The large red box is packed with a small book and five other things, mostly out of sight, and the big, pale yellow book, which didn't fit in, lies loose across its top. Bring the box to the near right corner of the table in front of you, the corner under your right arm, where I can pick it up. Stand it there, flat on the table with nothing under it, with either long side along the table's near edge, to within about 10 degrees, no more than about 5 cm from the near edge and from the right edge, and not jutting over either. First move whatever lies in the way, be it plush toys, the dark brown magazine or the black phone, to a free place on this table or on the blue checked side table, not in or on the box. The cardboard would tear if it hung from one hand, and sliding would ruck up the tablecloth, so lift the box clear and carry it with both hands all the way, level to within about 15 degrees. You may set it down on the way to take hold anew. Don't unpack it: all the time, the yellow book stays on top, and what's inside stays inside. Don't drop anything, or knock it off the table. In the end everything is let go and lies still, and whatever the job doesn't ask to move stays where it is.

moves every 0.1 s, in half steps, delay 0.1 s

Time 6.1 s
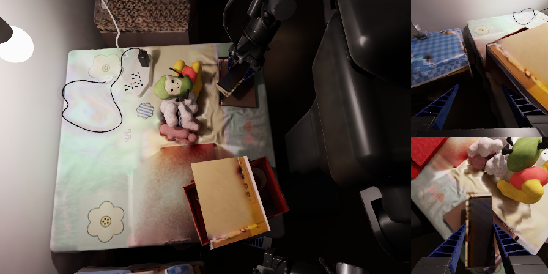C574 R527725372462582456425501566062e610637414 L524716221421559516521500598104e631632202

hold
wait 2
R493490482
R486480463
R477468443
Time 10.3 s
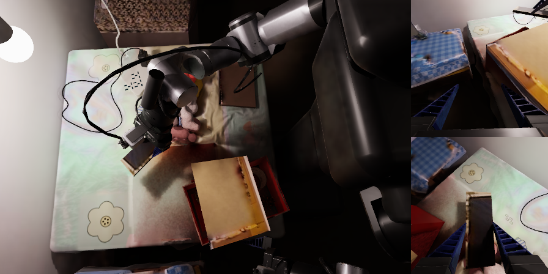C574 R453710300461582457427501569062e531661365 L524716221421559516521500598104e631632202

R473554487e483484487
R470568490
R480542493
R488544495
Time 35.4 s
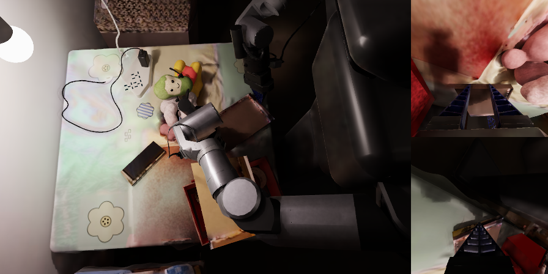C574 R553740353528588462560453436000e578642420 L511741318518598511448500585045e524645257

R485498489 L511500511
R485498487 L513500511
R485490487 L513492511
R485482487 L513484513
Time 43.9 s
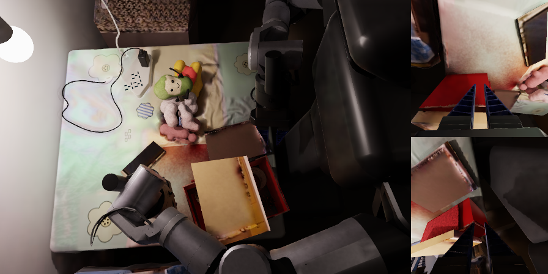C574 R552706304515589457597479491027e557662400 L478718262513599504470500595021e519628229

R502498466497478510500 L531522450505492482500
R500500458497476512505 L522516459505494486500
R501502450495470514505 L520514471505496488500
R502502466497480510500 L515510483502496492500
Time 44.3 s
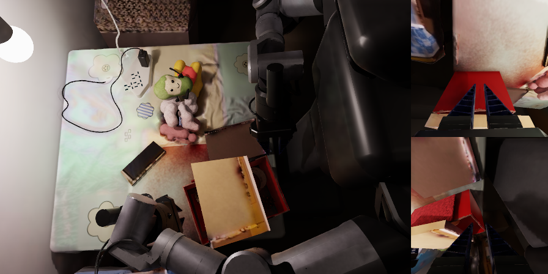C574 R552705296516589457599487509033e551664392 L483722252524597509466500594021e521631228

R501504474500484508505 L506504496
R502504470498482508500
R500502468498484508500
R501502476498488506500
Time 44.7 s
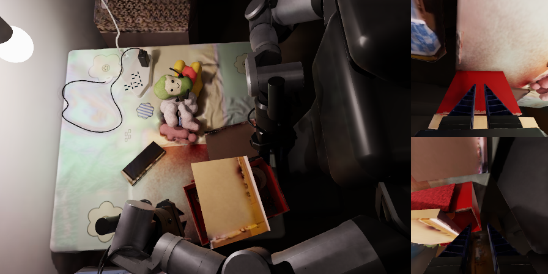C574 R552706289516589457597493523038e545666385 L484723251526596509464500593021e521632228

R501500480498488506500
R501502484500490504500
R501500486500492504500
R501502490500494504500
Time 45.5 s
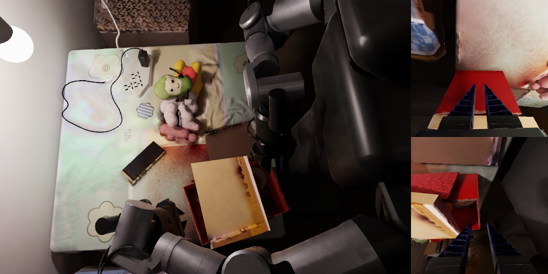C574 R552706283516589458594499534038e542666379 L484723251526596510464500593021e521632228

hold
hold
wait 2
R504512494 L506500502
R505526488 L512500505
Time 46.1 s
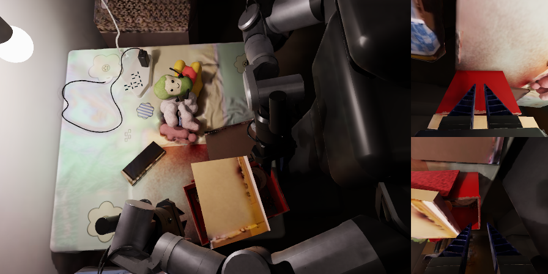C574 R552707283516589458594500535038e541666377 L485723251526596510464500593021e521632227

R509538482 L514500503
R511544479 L514500503
R513548479500500498495 L508500502
R511548479500500500495
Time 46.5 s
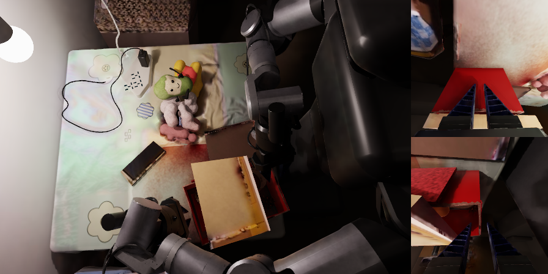C574 R554714279515589458594500535037e544668375 L487723253526596510465500593021e522632224

R509540484500500500495 L498500496
R509532486e523514489 L498500496
R504518492500500498467e516510493 L498500496
R504504496500502498468 L498500496
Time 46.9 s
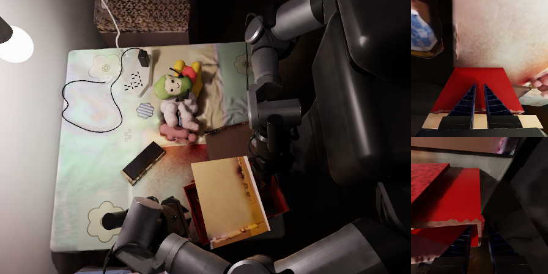C574 R555722276516589458593501536026e547670373 L488723253526596510465500594021e522632224

R498498498500502500481 L498500496
R504500500
hold
hold
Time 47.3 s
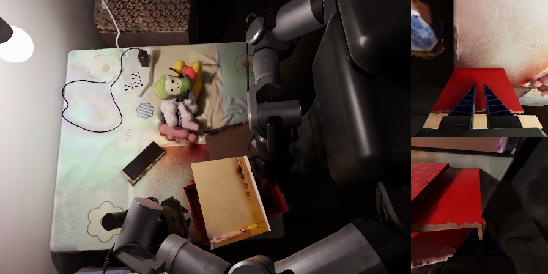C574 R555722275515590458594501535003e547671373 L487723252526596510465500593021e522632224

L504500500
L508500502
L510502505
L510502505
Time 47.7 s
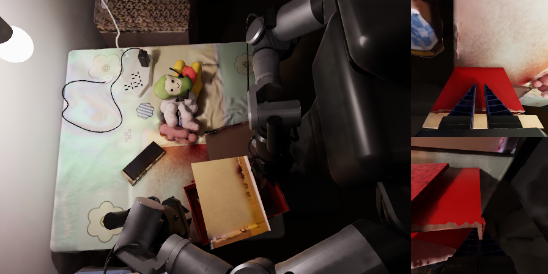C574 R555722275515590458594501535003e547671373 L488723253526596510464500593021e523632223

L508500502
L506500500
R500498500 L506500502
R498498498 L506500502
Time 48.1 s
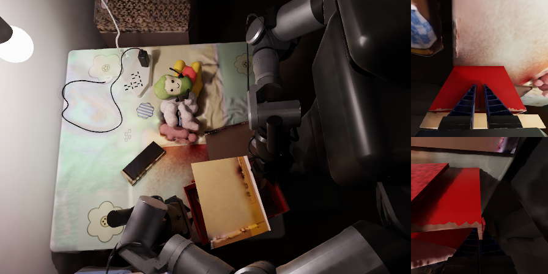C574 R555722275515590458594501535003e547671373 L490723253526596510464500593021e523632221

L506500502
R496500498 L506502502
R494500496498500502498 L508502502
R492498496 L510502503
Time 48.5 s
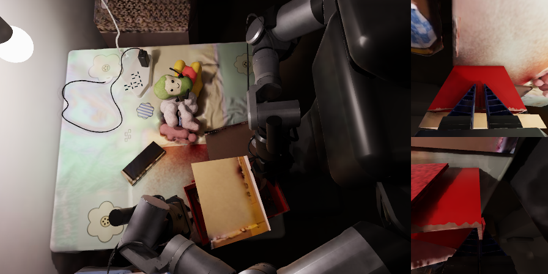C574 R555722275515589458594500535003e547671373 L490723253525596510464500593021e524632221

R492498496 L512500503
R490500495 L512502505
R488500495 L514502505
R488500495498500504497 L516502507
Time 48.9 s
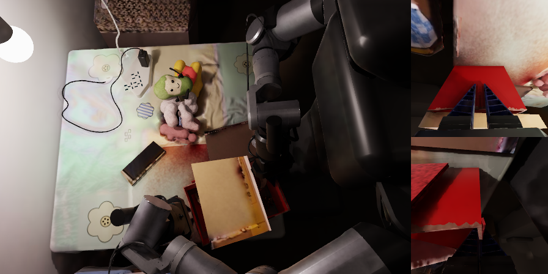C574 R555722275516589458594500535003e547671373 L490723253524597510464500593021e524631219

R486500493 L516502507
R484498493 L518502507
R484488493 L518492507
R484478495 L518480509
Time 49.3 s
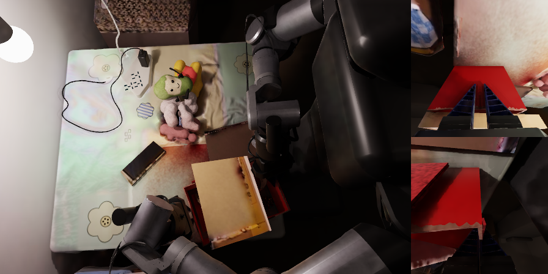C574 R555722275516589458593500536004e547671373 L490722253523597509464500593021e525631218

R482468495 L516472509
R480462491498502506498 L509466511
R477458489496502508498 L508464508
R477458487496502506498 L508466506
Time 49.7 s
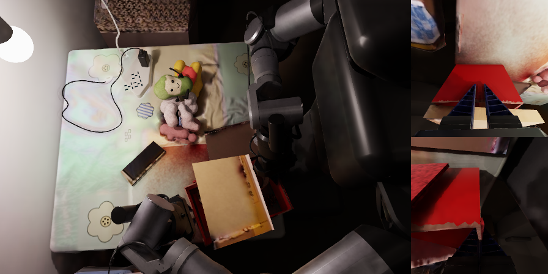C574 R556718276517590460593499536003e546670372 L492717253525597509464500593021e525628217

R477462489496502506498 L508470506
R477466489496502506498 L508474506
R479476489496502506498 L508484508
R479486489496502508498 L508494508
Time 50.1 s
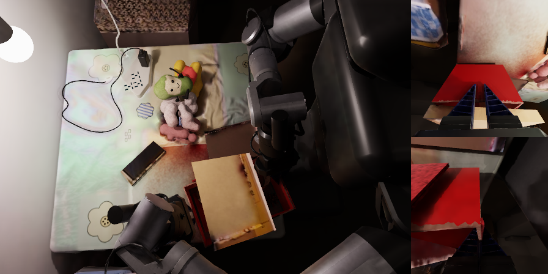C574 R556713276517590460593498537003e544669371 L492712253524597509464500593021e525626215

R479490489496502506498 L508498508
R479490489496502506498 L508498508
R479490489496502506498 L510498507
R479490489496502506498 L510498507
R479490489496502506498 L508498508
R479490489496504506498 L508498508
R479490489496504506498 L508498506
R479490489496502506498 L508498506
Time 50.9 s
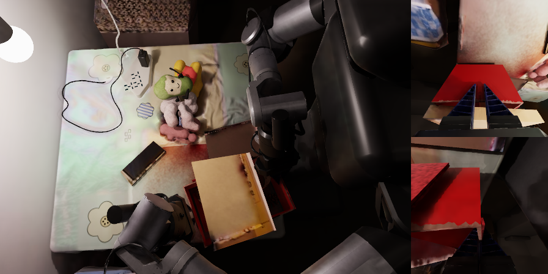C574 R556712276517590460593499537003e544669371 L491712253524597509464500593021e525626215

R479492489496502506498 L510498507
R479492489496502506498 L510498507
R479490489496502506498 L508498506
R479490489496502506498 L510498509
R477490489496504506498 L512498509
R477490489496502508498 L512498507
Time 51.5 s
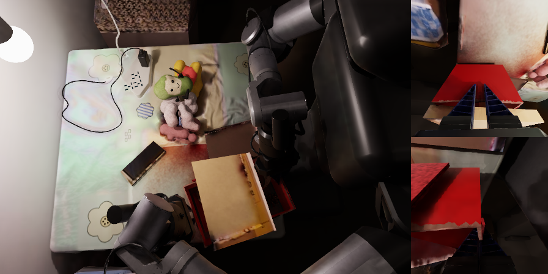C574 R556712276517590460593499537003e544669371 L492712253524597509464500593021e525625215

R475490489496502508498 L512498507
R472490500496498508498 L515498513502498496500
R471490510496496508498 L517500517502494496500
R471490522496494506498 L519498523502492494500
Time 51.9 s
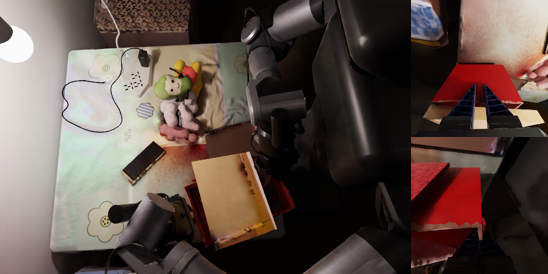C574 R556712278518590460592499539003e543669372 L492712254524597509462500593021e525625214

R470488528494492506498 L521496525504488492500
R470488536494488508498 L522496529504486492500
R470488542496486508498 L524496531504484492500
R468488542496486506498 L524494533506484494500
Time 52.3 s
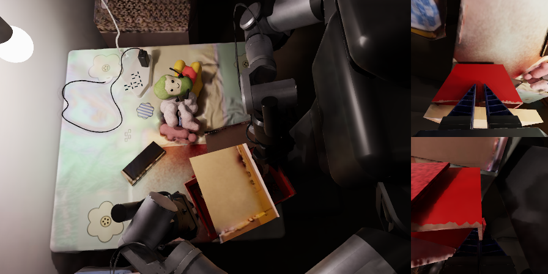C574 R555712287522590462588499548003e542665380 L494711257525596512453501588021e526626214

R468486542494486506498 L524494533506484494500
R466488542494488508498 L524492535506486492500
R468488540496488508498e504480538 L524494537506486492500
R468488540496486506498e504482534 L526494535506484494500
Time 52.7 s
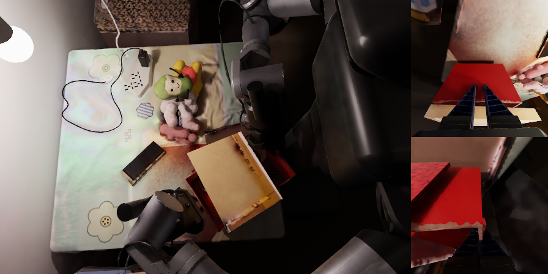C574 R554711299527589465581499559003e542660390 L497711261525595518442501581021e527626212

R468488540494486506498 L528494536506484494500
R466492542496486508497 L528492538506484494500
R466492540496486508497 L528494538506486494500
R466490540496486506497 L528494538508486492500
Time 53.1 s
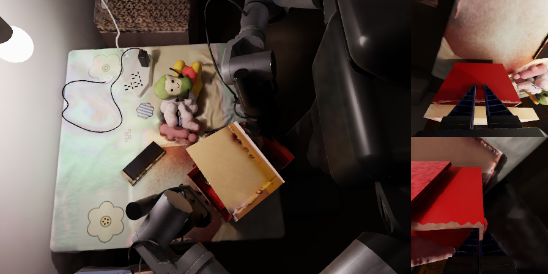C574 R552710310532589468572499569004e543656398 L500711266525594523431501573021e529626209

R464492540496486506497 L528492540508484494500
R464492540496486508497 L530492540508484494500
R464492540496486508497 L530492542508486494500
R466492538496486506497 L532492542508484494500
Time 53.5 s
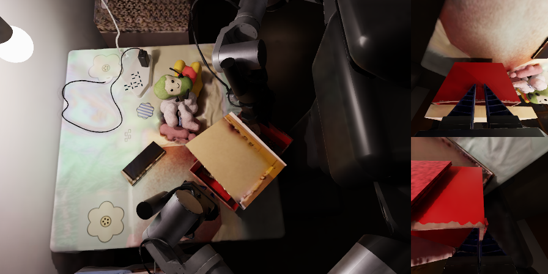C574 R550710321536589472562499578004e543650404 L504710271523593528422500563021e531627206

R466494536496486506497e505484516 L532492542508484494500
R466494540496486508497e505484516 L534492546508486496500
R466494542496486506497 L533492552508486496500
R468492542496486506497 L535492554508486496500e510520495
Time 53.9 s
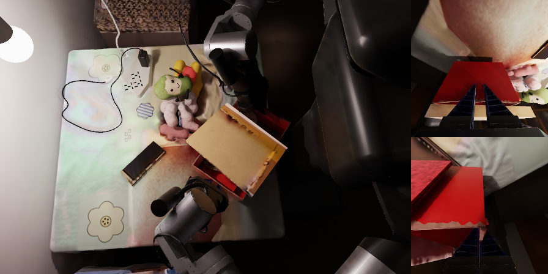C574 R548709333540589477552499586004e545646408 L508710277521592534414500552021e534628204

R468494540496486506497 L535492554510486495500e512522497
R470494542496486506497 L537492558510486495500
R470494542496486506497 L537492558510486497500
R470494540494486506497 L539490560510486497500
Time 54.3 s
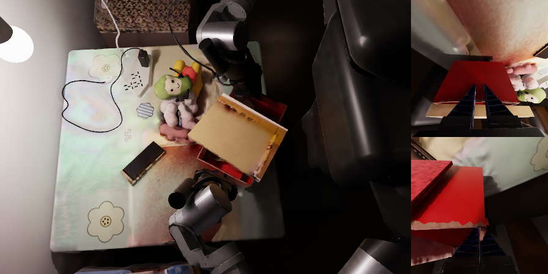C574 R545709345542589482540499592004e546641412 L513710284518590539408501540021e536630202

R472494539494486506497 L539490558510486497500
R472494537496486506497e493466512 L539490558512486497500
R472494537496484504497e489466509 L541492560512486497500
R470496534494484504497 L541490560510486499500
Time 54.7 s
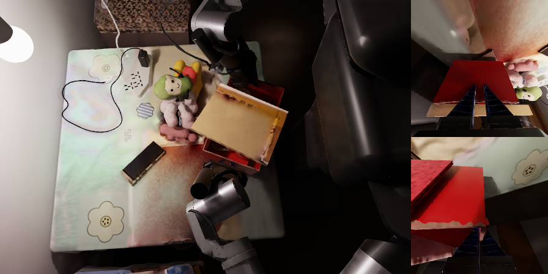C574 R543709356544589487529499596004e546636415 L518710292513589544404500528021e537632202

R472496535494484504497 L541490562510486499500
R474496535496484504497 L543488564512486497500
R472494535496484506497 L540488566512486497500
R470496534496484506497e490468505 L538488568514486499500
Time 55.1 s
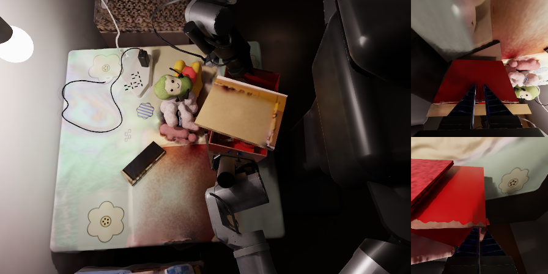C574 R540709367546588493516500599004e546632416 L523710300507587548401500515021e538636203

R470496534494484504496e488468503 L538486568514486499500e511548519
R470496532494486504496 L534486570512488499500e509552527
R472496533496488504496 L528484574514490499500
R474498539496492504496 L520482581516494499500
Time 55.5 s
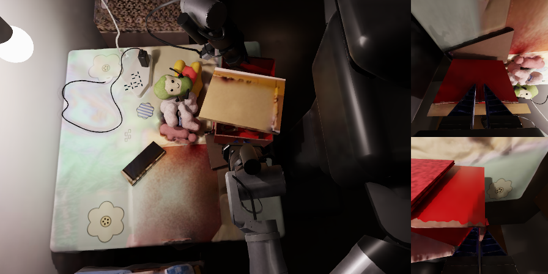C574 R537709378547588498504500600005e546626418 L528711310501585552400500503021e540644206

R478500545494494504496 L515482587516498499500
R479500549494496504496e505470510 L509484591516498499500
R475502547494498504496e502472508 L503484590514498501500
R474500545494498504496 L501486588514498501500
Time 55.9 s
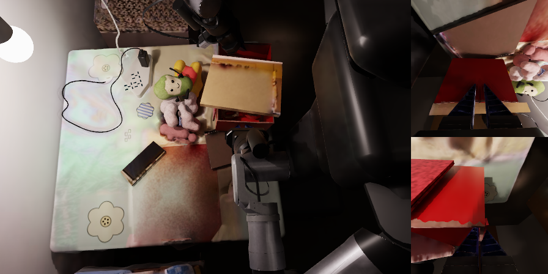C574 R534709392546589501499500600005e547622420 L530711323499582557400500499021e539652215

R474500543494498504496 L501486588516498501500e507544558
R474502541494498504496 L501484586516496501500e511544557
R476502541494496502495 L501482584516496499500
R478506535494496502495 L500486578514498499500
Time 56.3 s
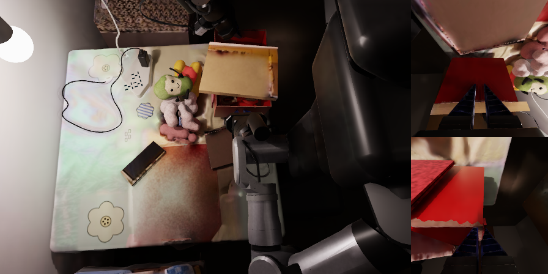C574 R531710403546589502496500600006e548620421 L529713335497580560400499496021e540659224

R479512527 L500492570514498501500
R481524509 L501502554512498501500
R486530497 L504508542510500499500
R489520487e488504493 L504500532510502501500
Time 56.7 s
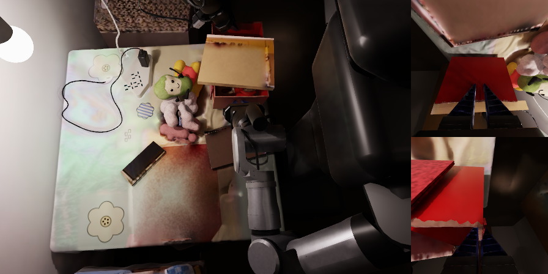C574 R529713413546589502495500600006e548621420 L528716345495578563400500493021e541663232

R491516481e488500493 L507496526510502501500e513514511
R489516479 L505496524508502500500e513514511
R489518479494498502495 L503496524508500498500
R489514477494498502495 L501496522508500500500
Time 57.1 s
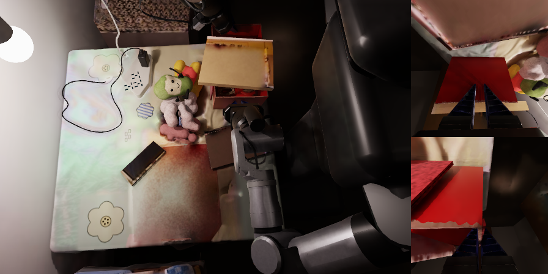C574 R529717415546589503495500600005e546622419 L528720346496577564400500494021e543665233

R489510473494500502496 L503494520506500500500
R490508471492500502497 L505492518
R490510471492500504497 L505490518506502500500
R490512471492500504497 L505492516506502500500
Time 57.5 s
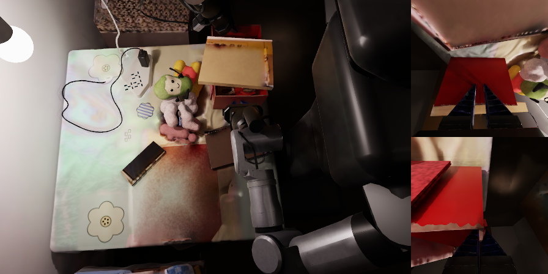C574 R529719415546589504495499600004e546624419 L528721347496576564400500493021e544666234

R490514469492498502497 L503494516
R490512469492498502497 L505494516
R492508468492498502497 L505490516
R494506470492498502497 L505488516
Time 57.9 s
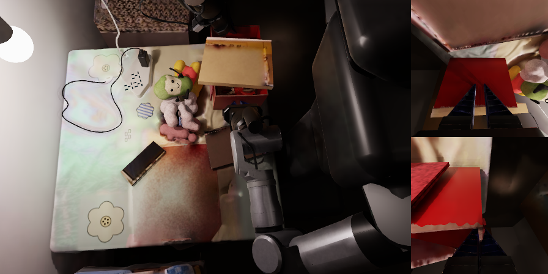C574 R528720415545589503495499600003e546624418 L528722347496576565400500493021e544666234

R494506470492498502498 L505488516
R494504470492498502497 L505488516
R494504470492498500497 L505488516
R494504470492498500498 L505488516
R496504470492498502497 L505488516
R496504470492498502498 L505488516
R496504470492498502498 L505488516
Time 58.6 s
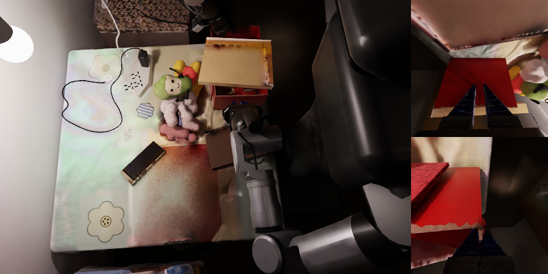C574 R528720415545589503495499600003e545624418 L528722347496576565400500493021e544666234

R496504470492498500497 L505488516
R496504470492498500498 L505488516
R496504470492500500498 L505488516
R496504470492498500497 L505488516
R496504470492498500497 L505488516
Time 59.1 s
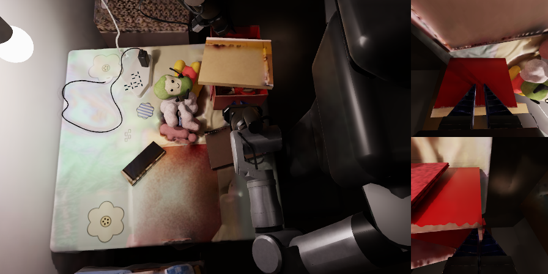C574 R528721415545589503495499600003e545625418 L528722347496576565400500493021e544666234

R496502470492498502498 L505488516
R496506470492498502498 L505492516
R496512470492498500498 L505498516
R495512476494498500497 L505498512
R495510480 L505496510
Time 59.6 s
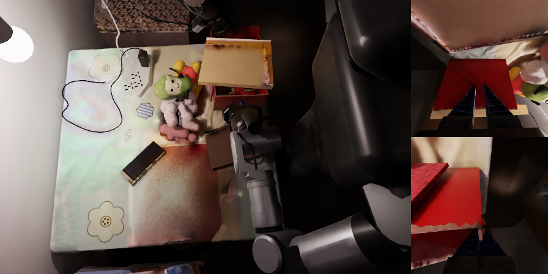C574 R528721415545589503495499600004e545625418 L528722347496576565400500493021e544666234

R495506482 L505494510
R495504486496498502497 L506494506
R495504488 L506494502
R494502492498498500497 L506494500
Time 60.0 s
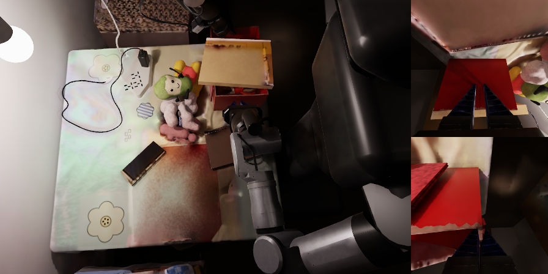C574 R528722415545589503495499600004e545625418 L528723347496575566400500493021e544666233

R494502494 L504494502
R496502494 L502494504
R496502494 L502496504
R496502494 L502496504
